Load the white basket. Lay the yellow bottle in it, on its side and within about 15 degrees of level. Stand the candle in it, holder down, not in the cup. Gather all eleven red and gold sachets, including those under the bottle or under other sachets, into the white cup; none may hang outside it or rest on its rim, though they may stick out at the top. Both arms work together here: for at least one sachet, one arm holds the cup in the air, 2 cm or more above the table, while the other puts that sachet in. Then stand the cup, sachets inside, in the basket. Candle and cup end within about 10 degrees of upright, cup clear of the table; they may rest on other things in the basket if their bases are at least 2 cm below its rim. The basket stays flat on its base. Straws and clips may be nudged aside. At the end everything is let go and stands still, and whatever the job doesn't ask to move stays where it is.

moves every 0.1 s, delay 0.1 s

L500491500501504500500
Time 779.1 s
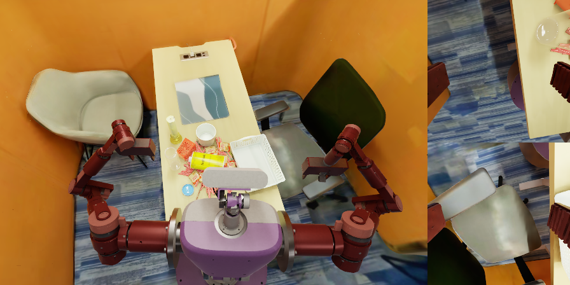C561 R614770347502600498400502506092e673748309 L412766371503600502600497496092e355750331

L499483499501507500500
L505466499503516501500e491468516
L510451499506524501500e491455524
L530463501507527502500
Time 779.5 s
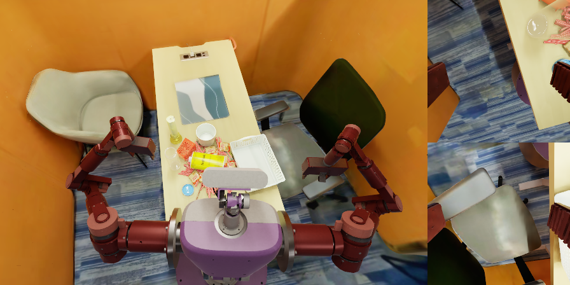C561 R614770347502600498400502506092e673748309 L415753371504600506596498472092e357741338

L553482502507528503500
L562493501506527503500e527475534
L562499500505526503500e525472530
L560500501506525504500
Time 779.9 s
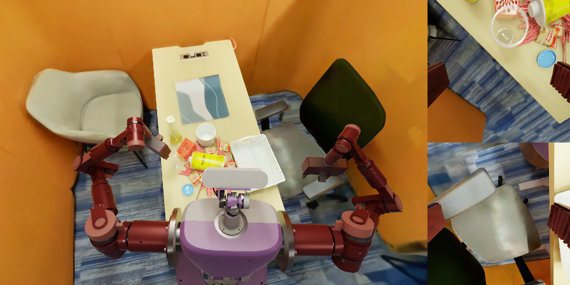C561 R614770347502600498400502506092e673748309 L439748371504599514576506436092e369731352

L561500501506525504500
L562501500505525504500
L562501500506524505500e546478524
L561503500506525506500e546478521
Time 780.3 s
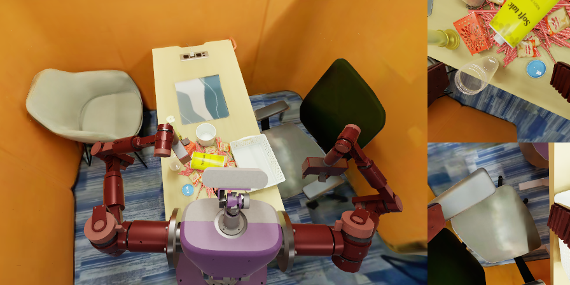C561 R614770347502600498400502506092e673748309 L467749371505598522546517413092e387725363

L560505501506526507500
L543528500507528508500
L526549500507529508500
L510557500505524508500
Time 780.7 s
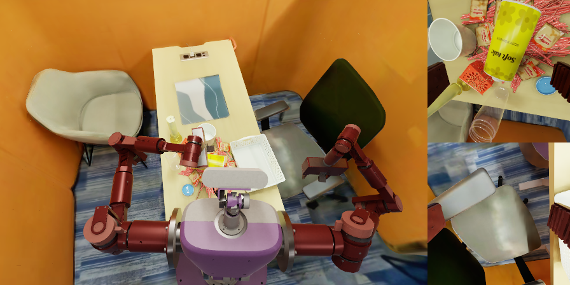C561 R614770347502600498400502506092e673748309 L486756372506595530508530405092e401721367

L500557501505520507500
L497541502502510504500e491528489
L497525503e497525491
L498513501
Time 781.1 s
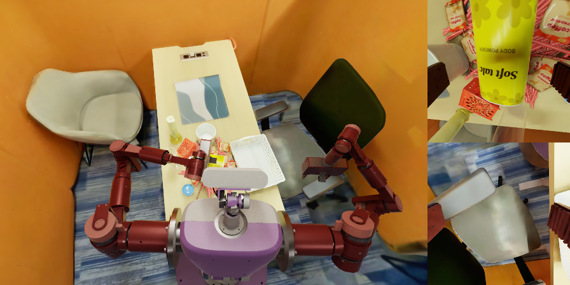C561 R614770347502600498400502506092e673748309 L488776373506594535484535408092e398731363

L498504499
L498501499
L498501499
hold
L500508502
L501515504
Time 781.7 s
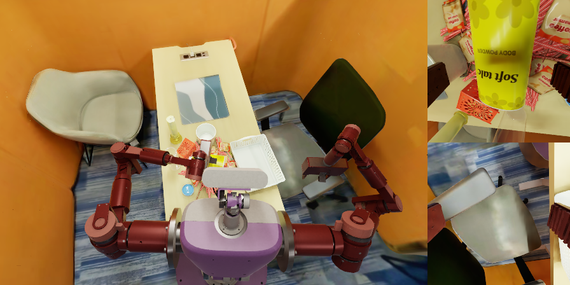C561 R614770347502600498400502506092e673748309 L488778373506594534484535408092e397734362

L501527507
L502536511
L501532510e498522489
L500525508e499521489
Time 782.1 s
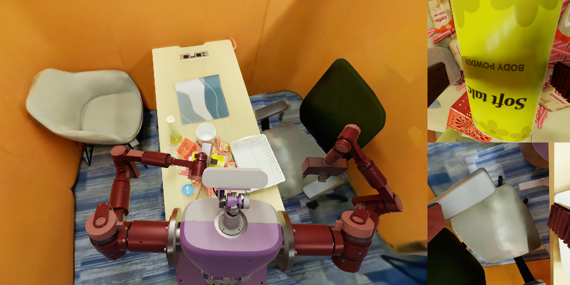C561 R614770347502600498400502506092e673748309 L489790377506594534483535408092e396738360

L501519504
L500513504
L500507502500500500476
L500502500500500500476
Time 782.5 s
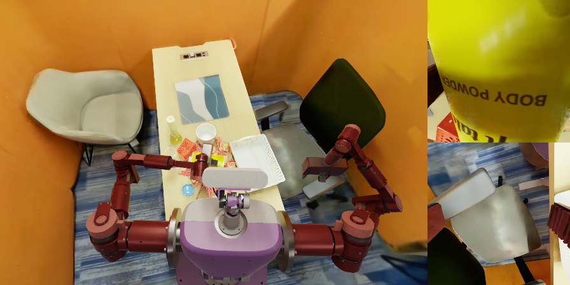C561 R614770347502600498400502506092e673748309 L489796379506594534484535408090e396744357

L500500500500500500480
L500500500500500500481e502508496
L500500500500500500481e502509496
hold
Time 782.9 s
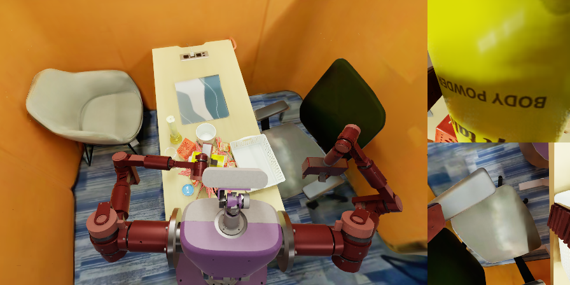C561 R614770347502600498400502506092e673748309 L489797380507594534484535408088e395745356

hold
hold
L500493500
L500486500
L500472500499503501490
